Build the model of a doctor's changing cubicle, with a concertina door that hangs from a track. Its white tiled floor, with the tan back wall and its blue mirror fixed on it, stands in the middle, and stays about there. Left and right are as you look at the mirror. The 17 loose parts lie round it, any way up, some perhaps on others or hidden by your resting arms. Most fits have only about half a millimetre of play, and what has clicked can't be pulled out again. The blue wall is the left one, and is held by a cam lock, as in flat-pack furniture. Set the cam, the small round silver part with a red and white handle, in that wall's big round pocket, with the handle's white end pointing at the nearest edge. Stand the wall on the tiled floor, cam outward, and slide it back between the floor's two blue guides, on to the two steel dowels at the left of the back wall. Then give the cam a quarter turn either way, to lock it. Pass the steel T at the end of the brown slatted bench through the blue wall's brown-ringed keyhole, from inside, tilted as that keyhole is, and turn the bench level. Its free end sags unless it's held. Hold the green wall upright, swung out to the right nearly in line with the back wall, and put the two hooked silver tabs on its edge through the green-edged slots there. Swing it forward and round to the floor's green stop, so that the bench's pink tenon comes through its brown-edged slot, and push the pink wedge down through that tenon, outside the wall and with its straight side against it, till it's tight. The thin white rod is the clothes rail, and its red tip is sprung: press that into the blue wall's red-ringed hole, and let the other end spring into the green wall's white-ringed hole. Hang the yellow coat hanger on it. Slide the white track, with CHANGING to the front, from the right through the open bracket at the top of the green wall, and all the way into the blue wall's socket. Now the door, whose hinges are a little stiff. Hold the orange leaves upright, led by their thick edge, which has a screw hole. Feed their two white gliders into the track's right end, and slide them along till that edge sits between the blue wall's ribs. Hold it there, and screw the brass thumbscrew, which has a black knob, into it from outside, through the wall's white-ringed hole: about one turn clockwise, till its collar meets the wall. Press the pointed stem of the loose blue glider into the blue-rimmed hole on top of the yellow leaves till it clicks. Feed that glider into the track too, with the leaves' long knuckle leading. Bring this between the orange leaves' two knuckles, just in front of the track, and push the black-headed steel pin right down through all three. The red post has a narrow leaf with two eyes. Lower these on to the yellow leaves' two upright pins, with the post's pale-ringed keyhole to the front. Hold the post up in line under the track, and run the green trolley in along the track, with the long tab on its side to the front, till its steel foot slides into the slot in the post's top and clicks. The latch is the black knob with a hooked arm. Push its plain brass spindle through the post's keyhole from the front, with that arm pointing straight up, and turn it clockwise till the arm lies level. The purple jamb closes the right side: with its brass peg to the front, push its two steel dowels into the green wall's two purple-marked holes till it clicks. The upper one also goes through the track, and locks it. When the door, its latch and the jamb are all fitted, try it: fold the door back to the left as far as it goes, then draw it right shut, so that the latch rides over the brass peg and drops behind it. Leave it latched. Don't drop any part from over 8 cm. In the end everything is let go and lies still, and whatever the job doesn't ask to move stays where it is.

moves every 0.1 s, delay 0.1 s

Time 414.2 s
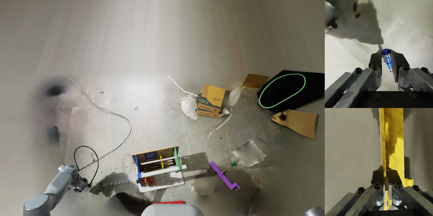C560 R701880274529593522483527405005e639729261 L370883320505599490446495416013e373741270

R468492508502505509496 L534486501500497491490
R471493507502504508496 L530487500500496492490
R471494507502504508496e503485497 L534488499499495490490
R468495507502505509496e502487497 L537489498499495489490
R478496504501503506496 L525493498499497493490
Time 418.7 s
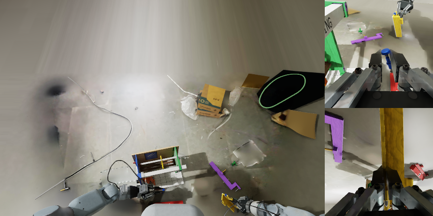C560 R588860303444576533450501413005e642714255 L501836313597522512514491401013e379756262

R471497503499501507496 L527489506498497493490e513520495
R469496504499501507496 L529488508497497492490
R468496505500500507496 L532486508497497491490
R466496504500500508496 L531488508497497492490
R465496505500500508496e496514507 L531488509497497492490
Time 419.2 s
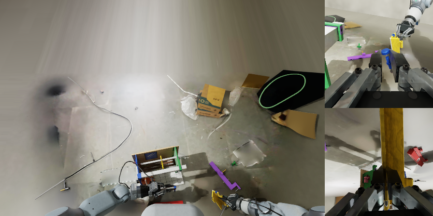C560 R572858307436569534450495414005e640719262 L516830316598509516517484403013e387766261

R468496505500501507496e497514504 L530489509498497492490
R467496505500501508496 L528491509498497493490e520521496
R464496504500500509496 L527492508497497493490e522521494
R466496505500500508496 L526491507497497493490
R482499503500501504496 L515496505498498496490
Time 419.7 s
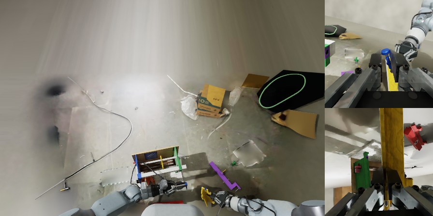C560 R555856310426558534451489413005e638725267 L531824319598497520519477405013e395774261

R486499502500501504496e499510497 L511498504499498497490
R484498502500501505496e499512495 L509499504499498498490
R483498502500501505496 L511498502499499497490
R486499502500501504496 L509498502499499498490e510509493
R490499501 L507499502499499498490e510509491
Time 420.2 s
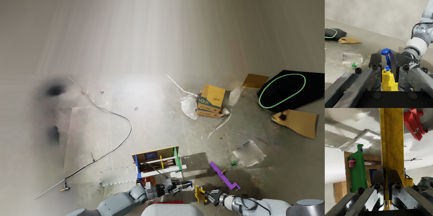C560 R547855312423553535451486414005e637730268 L536823320597494522519474405013e400778261

R492499501500500502496 L505499502
R493499501e500507494 L504500502
R493500501500500502496e500508492 L504500502499499499490
R495500501500501502496 L505500502
R494500500500501502496 L505500502
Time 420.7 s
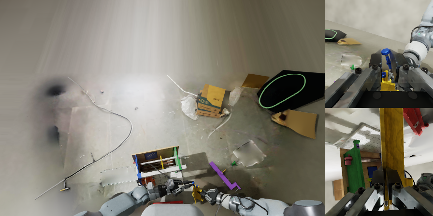C560 R543854313421550536452486414005e636733267 L538822320597492523520473406013e403781259

R495500500 L503500502499499499490e507506492
L501501502e506505492
Re501502494
Re502501494
R502500498
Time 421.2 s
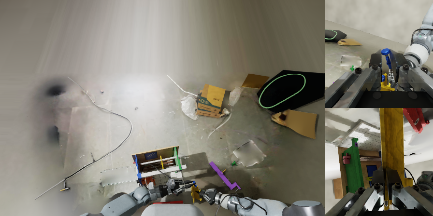C560 R541854314420549536452485414005e636734267 L539822320597491523520472406013e405782257

R502501498
R502501498
hold
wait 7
L495501493508499501490
L490503487515498502490
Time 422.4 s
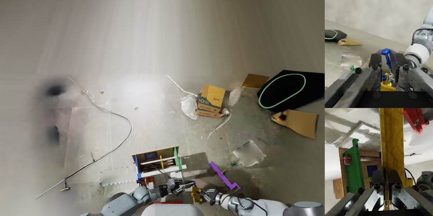C560 R542854313421549536451485414005e636734266 L539821320597490523521477405013e404782256

L486507484517498502490
L486507485517498502490
L489512486512498502490e506506477
L492516485507498501490e511509475
L496521486503498500490
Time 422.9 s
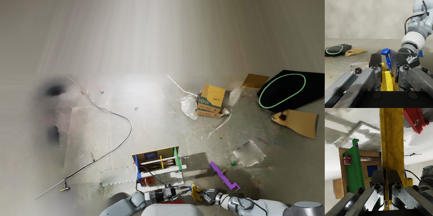C560 R542854313421549536451485414005e636734266 L533826311596486523523502403013e407784247

L499525486
L500524487
L498520492e546515454
L495517496e544511463
L495510501499497500490
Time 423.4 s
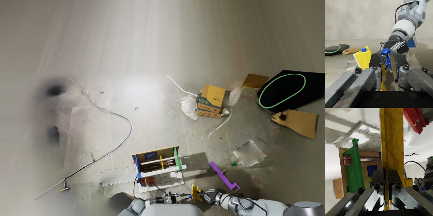C560 R542854313421549536451485414005e636734266 L534835304597486522522504403013e421790231

L496509500
L498505499
L499502501
L498501501
hold
